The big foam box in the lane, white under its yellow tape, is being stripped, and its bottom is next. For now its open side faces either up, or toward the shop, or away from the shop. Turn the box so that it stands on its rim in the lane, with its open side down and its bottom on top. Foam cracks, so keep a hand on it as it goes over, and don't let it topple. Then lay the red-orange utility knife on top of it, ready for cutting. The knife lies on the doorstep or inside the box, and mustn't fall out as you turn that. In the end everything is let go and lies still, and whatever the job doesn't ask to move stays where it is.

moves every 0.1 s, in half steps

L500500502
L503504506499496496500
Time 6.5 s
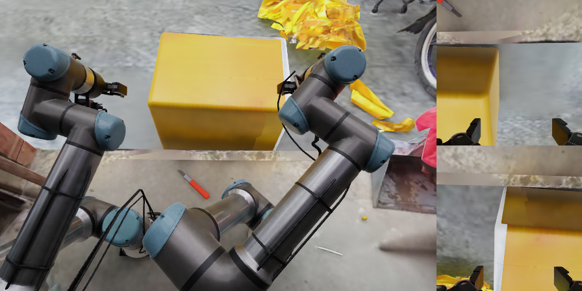C562 R562662389500587550400502497087 L412668388501589546400500502087

L506508513497490492500
L510516525494482487500
L514522536493474481500
L518528546490464475500
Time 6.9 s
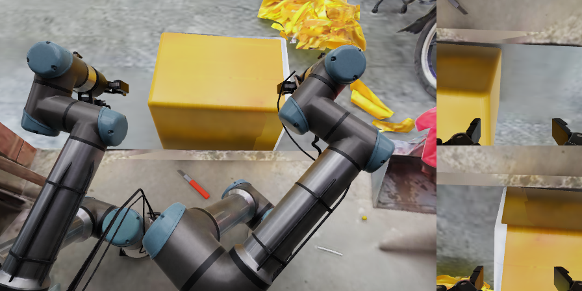C562 R562662389500587550400502497087 L413670391502590544400504495087

L520536557487456472500
L523544565484450466500
L523554575481442463500
L524562583479436459500
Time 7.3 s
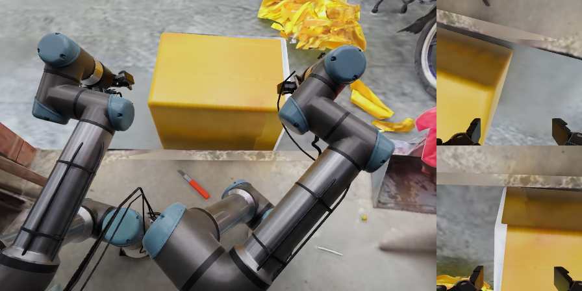C562 R562662389500587550400502497087 L415675398505592539405516475087

L521572590477428457500
L520582596474424456500
L517592601472418454500
L511600604470414452500
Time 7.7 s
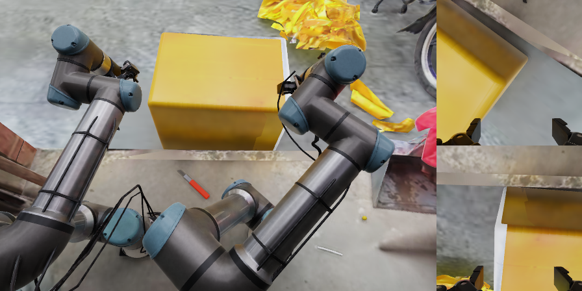C562 R562662389500587550400502497087 L418684409511594532422528445087

L508610606467410451500
L502618605465406451500
L497626604463402451500
L493634603461402452500
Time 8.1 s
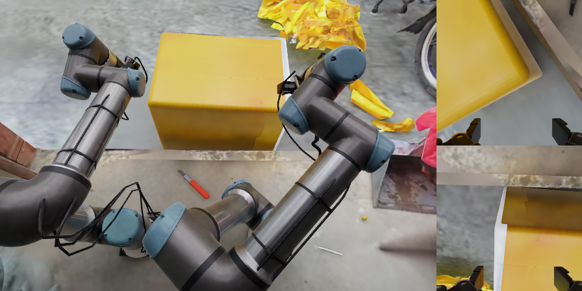C562 R562662389500587550400502497087 L418698422520595524455531416087

L488640597459400452500
L484646594457400452500
L478650587456400455500
L473652582454402455500
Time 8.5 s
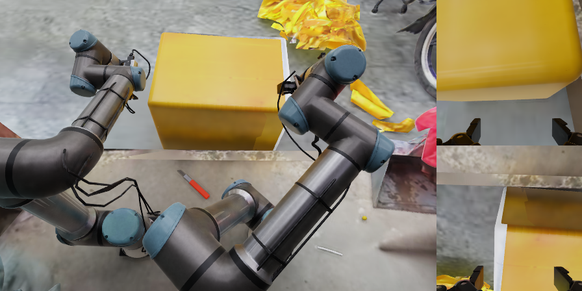C562 R562662389500587550400502497087 L417716433530594518499519402087

L470652572454406457500
L466650565455408459500
L465648557455412461500
L466642548455416463500
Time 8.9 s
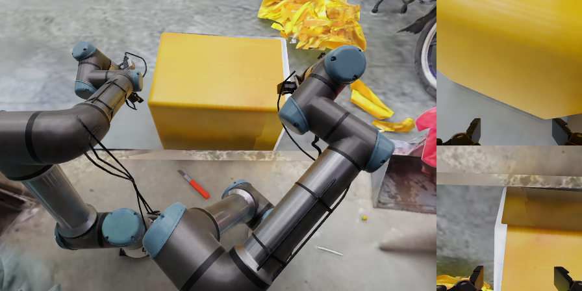C562 R562662389500587550400502497087 L413734441540591514538497408087

L467636542458422467500
L467628534458428469500
L468618528461434472500
L471608521465442473500
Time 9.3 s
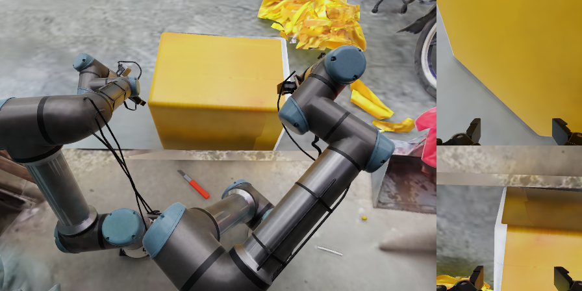C562 R562662389500587550400502497087 L409750445548587512563476426087

L474594517470450477500
L478580514474458480500
L482562511479466485500
L487544508484476489500
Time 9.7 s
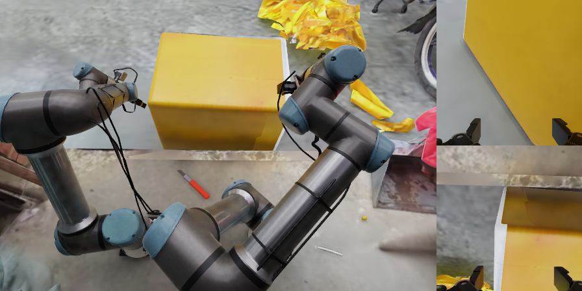C562 R562662389500587550400502497087 L406760447553584511572462442087

L491528506491484493500
L494516503495490497500
L496508503
L498504502
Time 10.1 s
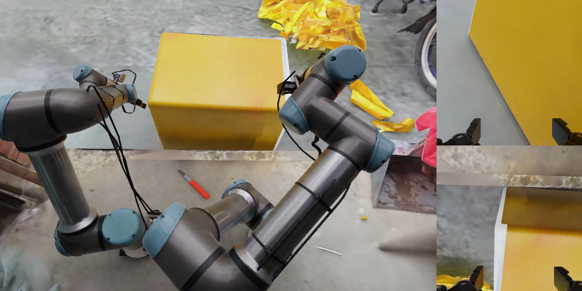C562 R562662389500587550400502497087 L405762448554583512574459447087

hold
hold
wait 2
R505504507
R519512531503500506500
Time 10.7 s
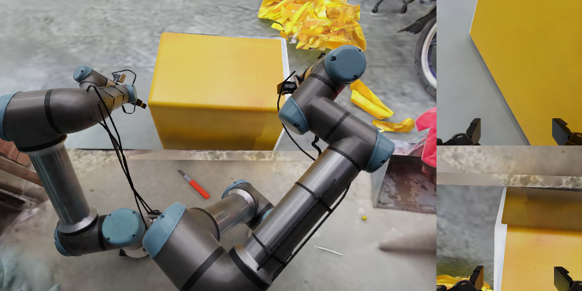C562 R563662389500587550400502497087 L405763448554583512575459448087

R544528566504502510500
R571552608507502517500
R598580646510504525500
R621612676513504530500
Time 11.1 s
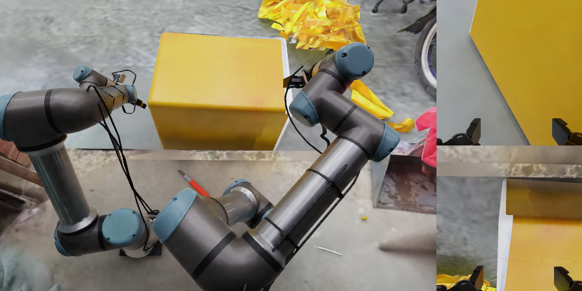C562 R570667400495585552400495498087 L405763448554583512575459448087

R639646696517504538500
R611624654513504530500
R616650657514504534500
R617680653516506536500
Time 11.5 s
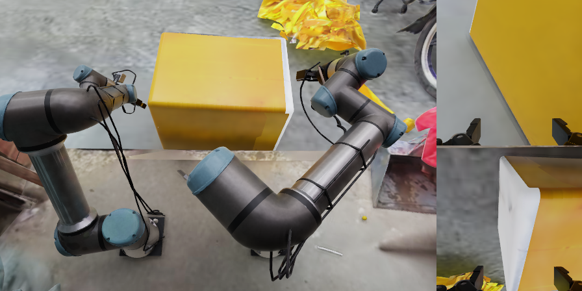C562 R585683421484580558402482498087 L405763448554583512575459448087

R593650620513504530500
R598682621516506534500
R594708614517506538500
R572672587513506530500
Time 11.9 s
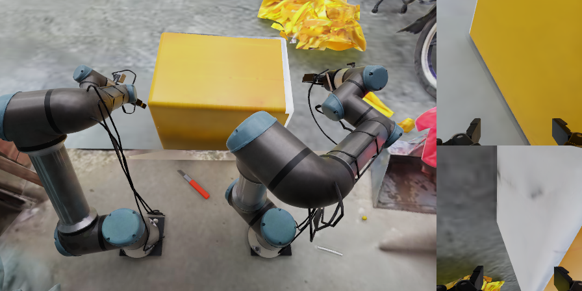C562 R597704437475573563405468499087 L405763448554583512575459448087

R569698582516506534500
R558714567516506536500
R549732559519506539500
R536738545519508539500
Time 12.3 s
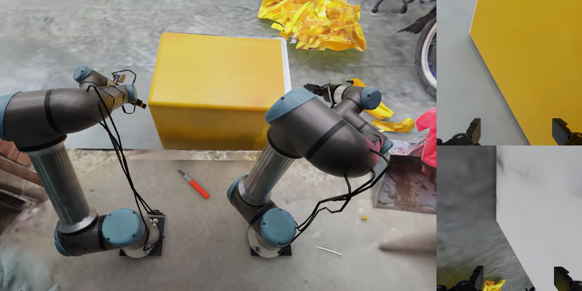C562 R604729446466565568411455499087 L405763447554583512575459448087

R521726527519508537500
R506700513516506534500
R498664502513506528500
R493618497510504521500
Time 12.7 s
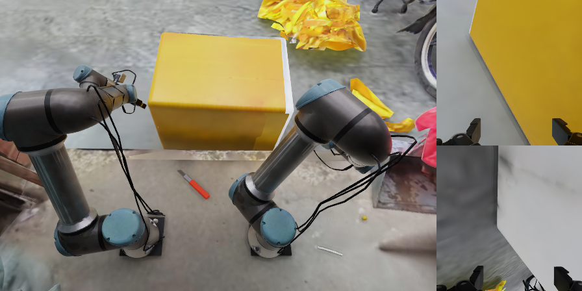C562 R606754448459554573418443497087 L405763447554583512575459448087

R495576497506502513500
R497544496503502508500
R498522498
R500512498
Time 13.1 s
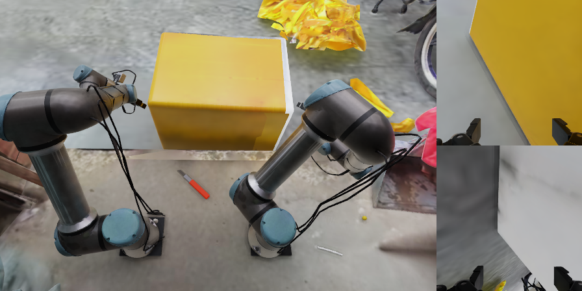C562 R605761448458551575421439497087 L405763447554583512575459448087

R500506498
hold
hold
hold
hold
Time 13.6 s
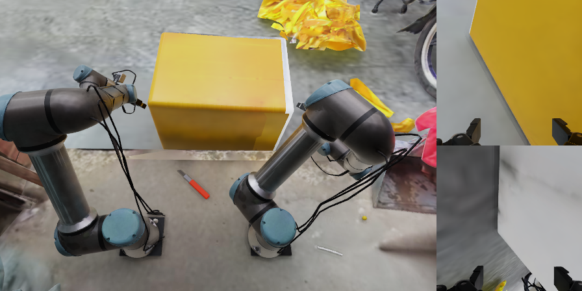C562 R605761448458551575421439497087 L405763447554583512575459448087

R490502500500494500460 L513500502498506490460
R478500502500488500460 L525498506499514482460
R466500502500482500460 L536498510499518472460
R458498503500478500490 L542500511498522466490
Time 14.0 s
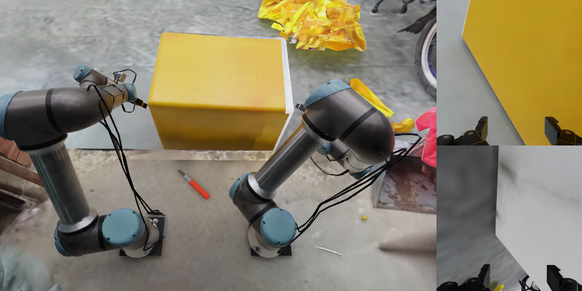C562 R603762448455551573421439494066 L408762448560580509570454445066

R454494504502476500460 L547500512498524464460
R452494502502474500460 L547500512498524462460
R452494502502474500460 L549500512498526462460
R452494502502474500460 L549500514498524462460
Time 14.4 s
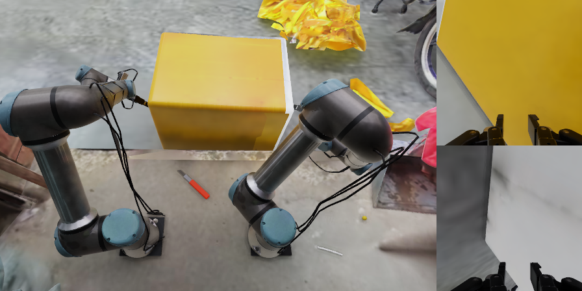C562 R598762448447551568422438486027 L414762450572570501556444439027

R452494504500474500465 L549500512500524464467
R462494502500480500479 L536500510499518472481
R464494504500480500492 L534500510499518472492
R466496502500482498493 L534500508500516474493
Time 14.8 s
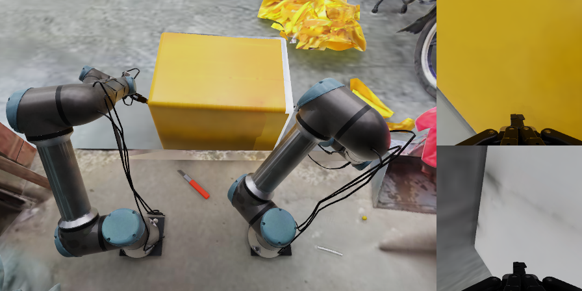C562 R593762448441550563424438479000 L418762451580560495542437434001

R468496501500482498500 L534500508500516474500
R468496501502482498500 L534500508500516474500
R474494502502486498500 L528500507499514480500
R474494502502486500500 L526500508499514480500
